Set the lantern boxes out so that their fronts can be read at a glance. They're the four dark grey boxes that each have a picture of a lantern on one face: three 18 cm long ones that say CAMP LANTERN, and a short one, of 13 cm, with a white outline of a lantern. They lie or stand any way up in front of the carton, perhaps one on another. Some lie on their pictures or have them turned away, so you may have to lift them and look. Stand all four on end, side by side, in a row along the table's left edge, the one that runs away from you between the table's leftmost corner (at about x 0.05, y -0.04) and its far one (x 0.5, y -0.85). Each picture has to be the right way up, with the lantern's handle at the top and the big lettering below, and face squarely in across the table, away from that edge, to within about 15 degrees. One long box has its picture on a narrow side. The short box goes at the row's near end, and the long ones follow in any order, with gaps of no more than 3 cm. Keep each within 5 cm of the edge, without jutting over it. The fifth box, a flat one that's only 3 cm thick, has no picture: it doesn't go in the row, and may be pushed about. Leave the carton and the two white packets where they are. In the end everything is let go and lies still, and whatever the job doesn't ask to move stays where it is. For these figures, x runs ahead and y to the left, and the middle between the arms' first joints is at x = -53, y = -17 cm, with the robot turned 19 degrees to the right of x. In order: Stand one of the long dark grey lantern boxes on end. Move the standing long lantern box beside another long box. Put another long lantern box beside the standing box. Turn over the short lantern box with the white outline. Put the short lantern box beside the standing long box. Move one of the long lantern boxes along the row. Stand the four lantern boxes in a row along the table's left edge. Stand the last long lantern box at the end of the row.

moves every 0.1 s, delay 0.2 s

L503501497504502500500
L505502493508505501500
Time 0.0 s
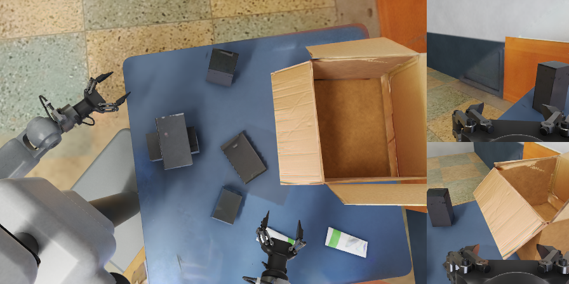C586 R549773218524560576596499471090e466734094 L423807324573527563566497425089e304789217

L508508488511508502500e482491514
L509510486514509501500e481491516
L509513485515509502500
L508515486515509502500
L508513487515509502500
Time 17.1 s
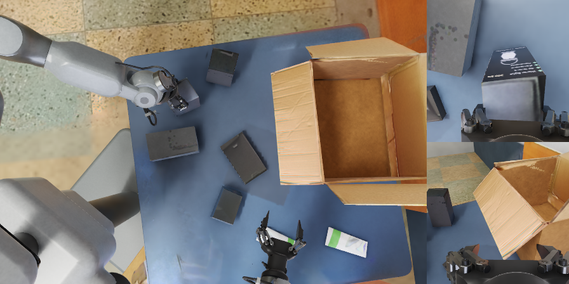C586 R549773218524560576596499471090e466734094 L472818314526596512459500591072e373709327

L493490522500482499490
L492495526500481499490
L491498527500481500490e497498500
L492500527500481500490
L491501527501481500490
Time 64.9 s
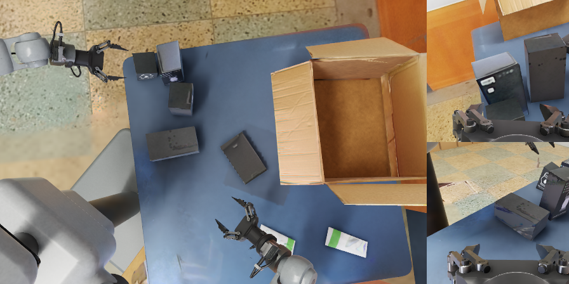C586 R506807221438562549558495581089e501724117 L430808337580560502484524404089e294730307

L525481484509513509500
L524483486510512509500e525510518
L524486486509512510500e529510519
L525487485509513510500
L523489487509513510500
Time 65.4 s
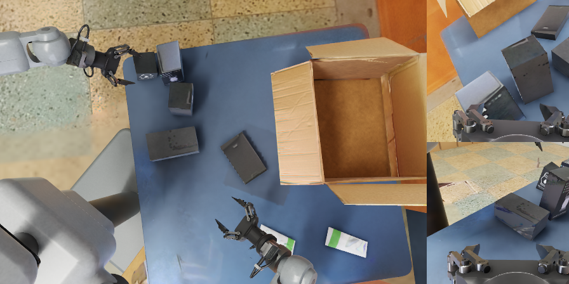C586 R506807221438562549558495581089e501724117 L442802329567575496458534416089e306732315

L522492488509512510500
L521496489509512510500
L520497488509512510500
L519497490509512511500
L519498490509513511500
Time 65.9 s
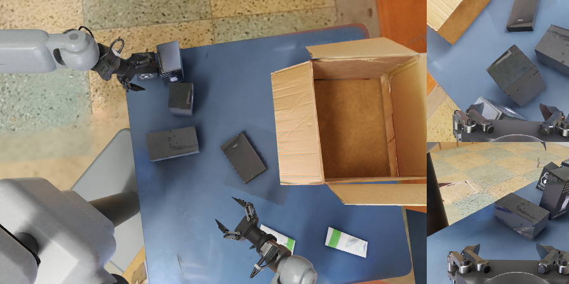C586 R506807221438562549558495581089e501724117 L452799322550586496434536435089e327731325

L518499492510512511500
L516500491510512511500
L515502491509512511500
L514503493509512511500
L513506495509512511500
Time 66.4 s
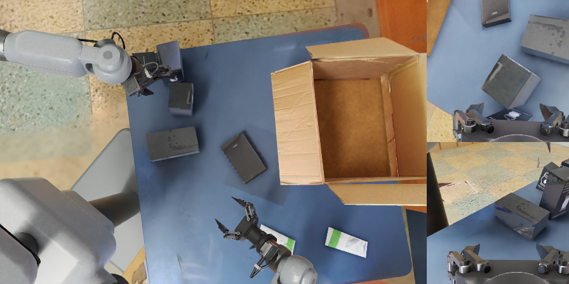C586 R506807221438562549558495581089e501724117 L461799315532595502414530458089e350723329

L512507495509512510500
L510507496510512510500
L509506496509511511500e541476491
L506503498505506507500e527478493
L505503501506506506500
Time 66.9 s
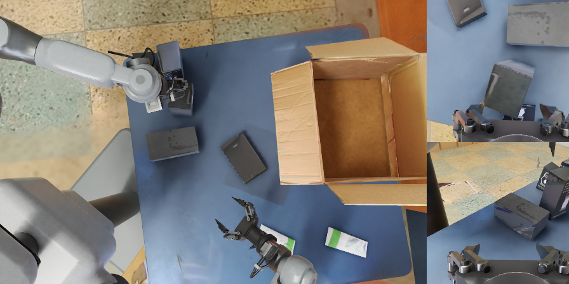C586 R506807221438562549558495581089e501724117 L467803311515598513403517483089e370716328

L505504500507508507500
L505503496505507506500
L504502500505506506500e522482489
L504503500506508507500e526479486
L504502500505506506500
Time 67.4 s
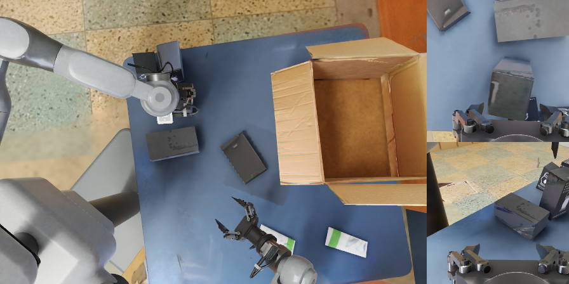C586 R506807221438562549558495581089e501724117 L469804311507598521400508496089e383709324

L502503501505505506500
L502503500506507506500
L502502499504505504500e514490491
Le506492495
L500499503
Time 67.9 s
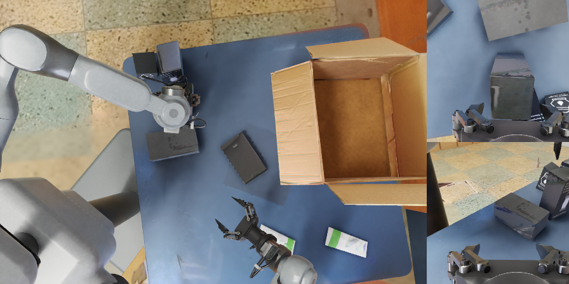C586 R506807221438562549558495581089e501724117 L470806309500596529400498508089e392704319

hold
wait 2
L500506501
L499512503
L499520505
L499523507499500500500
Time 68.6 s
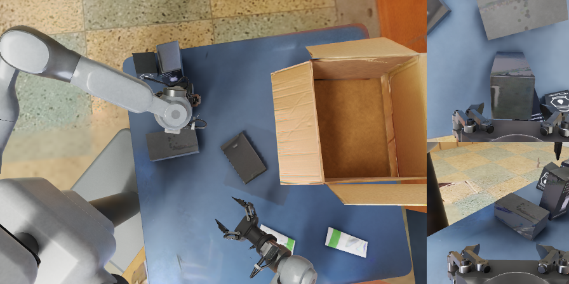C586 R506807221438562549558495581089e501724117 L470808311500596529400498508089e394703318

L499523507
L498521507
L499520506
L499519506
L500517505
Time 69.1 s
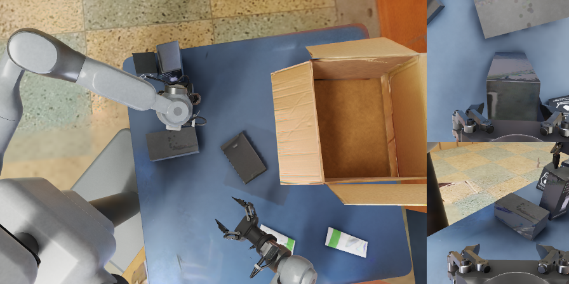C586 R506807221438562549558495581089e501724117 L470819313500596528400498508089e394709319

L500515505
L500508503500500500460
L499503501500499500460
L500500500500500500460
L500500501500500500460
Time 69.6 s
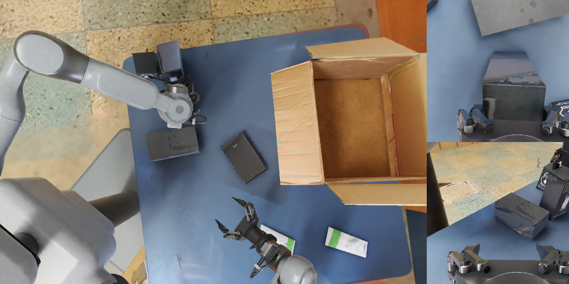C586 R506807221438562549558495581089e501724117 L470824315500596528400498508071e395712319

L500494501500500500460
L500488500501500500460
L500483500e495495502
L502481499e494495502
L502488500
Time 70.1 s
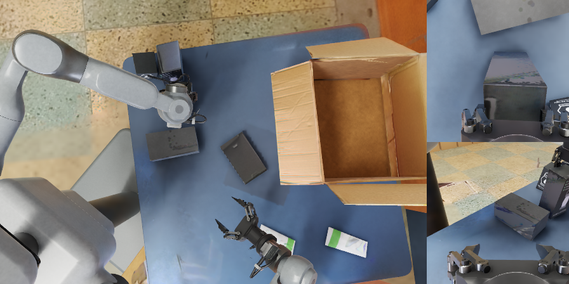C586 R506807221438562549558495581089e501724117 L470821315499596529400497508070e394711319

L502495500
hold
hold
L507493498499505500490
L513487495499510500490
L524485494500514498490
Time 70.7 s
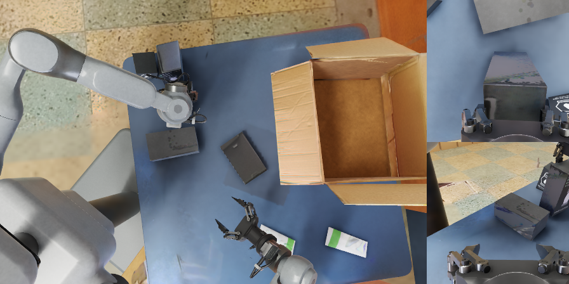C586 R506807221438562549558495581089e501724117 L470818314500596528401497510070e394710319

L531488492500517498490
L534494494500518499490
L535496498501519499490
L531498506500518499490
L526500511500518499490e502514501
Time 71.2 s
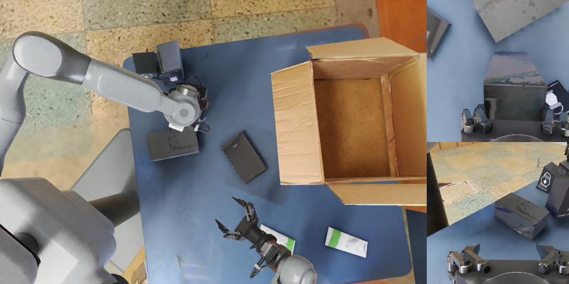C586 R506807221438562549558495581089e501724117 L484814311510596526409498541071e397709317

L519500522500517499490e494516506
L515501524499517499490
L508499532500517499490
L502500535500517499490
L497499537500516500490e481505510
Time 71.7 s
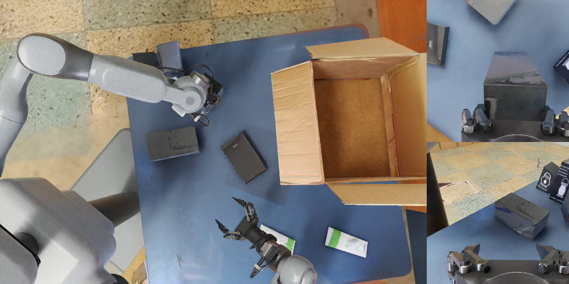C586 R506807221438562549558495581089e501724117 L494814319519596520428500570071e396713318

L495499536500515500490e483504509
L496499531499514499490
L494499531500513499490
L493499530500512499490
L492499529501512500490e508463490
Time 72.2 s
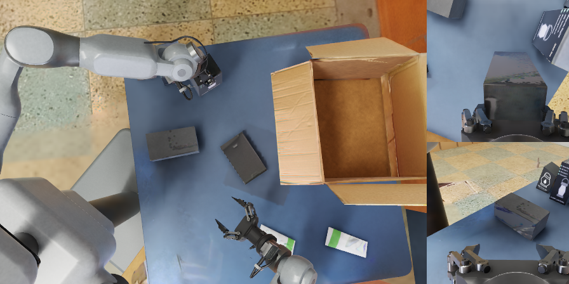C586 R506807221438562549558495581089e501724117 L491815335525596512452501588071e390712321

L492497531502511501490
L493497530502510500490
L494501525501509500490
L495503520500509500490
L497506516501508500490e508496495
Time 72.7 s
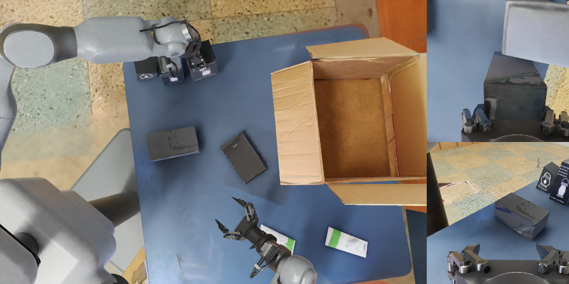C586 R506807221438562549558495581089e501724117 L488815347527596506471502596071e391704319

L498508513501506499490e510496494
L499504509501504500490
L499503509501502500490
L501505505501502499490
L500506503
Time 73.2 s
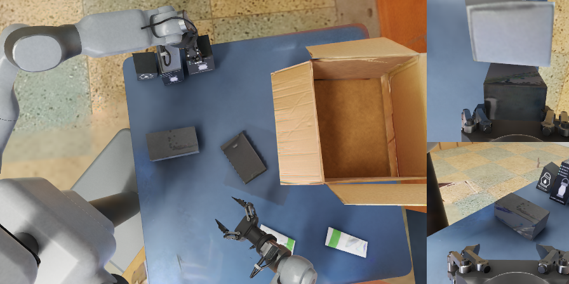C586 R506807221438562549558495581089e501724117 L486819352527596504481501598071e394703318

L500505503500501500490e507499496
L501505503e509499495
L501503504
L501502503
L502504501
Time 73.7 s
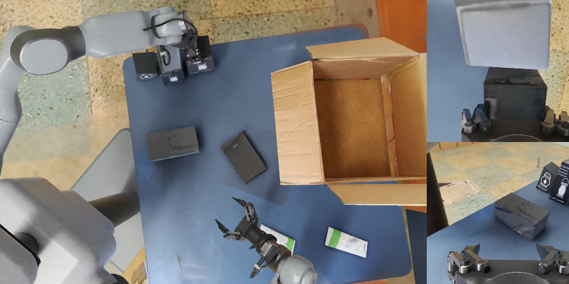C586 R506807221438562549558495581089e501724117 L486822352527596503483501599071e395704317

L502502501
L502500502
L502499502
L502499501
L502498501
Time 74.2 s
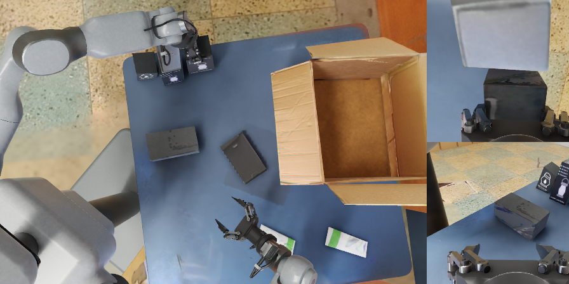C586 R506807221438562549558495581089e501724117 L486824353527596503483501599071e396705317

L501498501
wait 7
L500502500
L500503500
L500503500500501500520
L500501500500501500520
L500500500500500500517
L499502499500500501506
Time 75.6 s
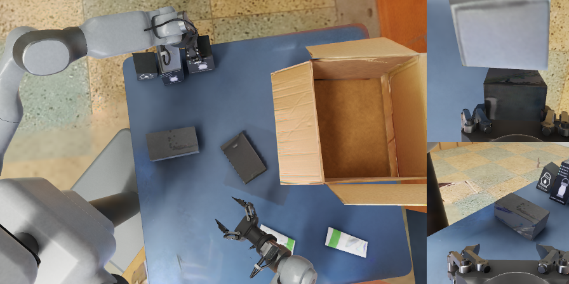C586 R506807221438562549558495581089e501724117 L487823353528596503484501599084e396705317

L499502499
L499502499
hold
hold
hold
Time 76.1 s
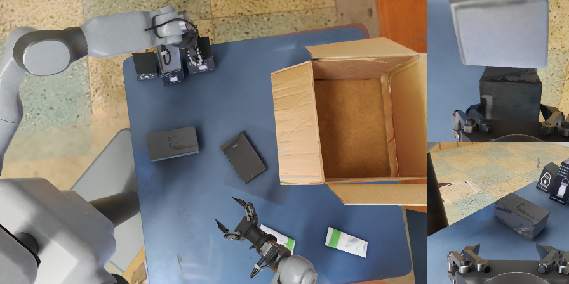C586 R506807221438562549558495581089e502724118 L486824353527596503484501599089e396705317

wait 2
R497501511499498499471 L498492499
R494503522499495498471 L496483499
R490506531499493497479 L495473500
R489509534499492496495 L494469499
R490508527498493497500 L496475498
R491510525498493497500 L496472497
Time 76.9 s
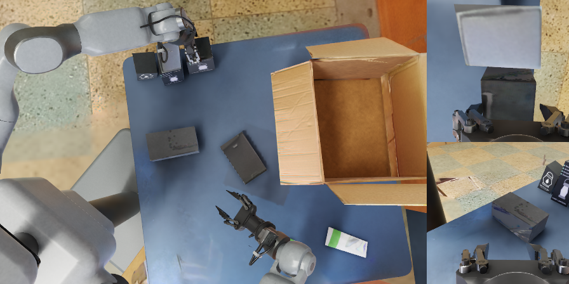C586 R504809232438565543552493585061e507724126 L484815353527596504484501599089e393699317

R492513528498492496500 L494468496
R492511524498493497500 L497470498e495474492
R492511522498494498500 L498470498e498474490
R494513521498494497500 L495468498
R493513521498493497500 L496464500
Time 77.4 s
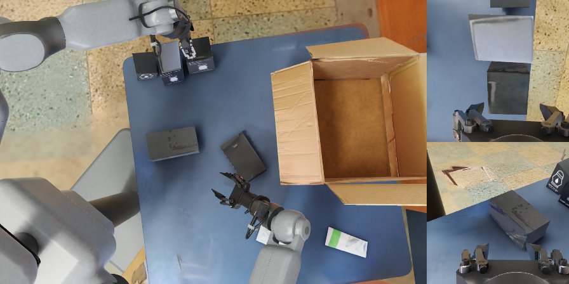C586 R501813244437569535542493591061e516723141 L482801352527596503484501599089e389689315

R492515525498492497500 L498479499
R492518528498492496500 L499494499
R490519529499490495500 L499501498e507493493
R491518527499490496500 Le508492491
R492518526498491496500
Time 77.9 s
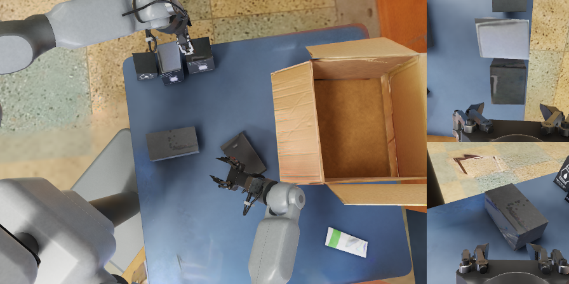C586 R498821257438574524529493596061e521724158 L481792352527596503484502599089e387682313

R492518524498491496500
R491517523498490496500e502499544
R492516521498490496500e500499543
R494515520499491495500
R495514519499491495500 Le506495494
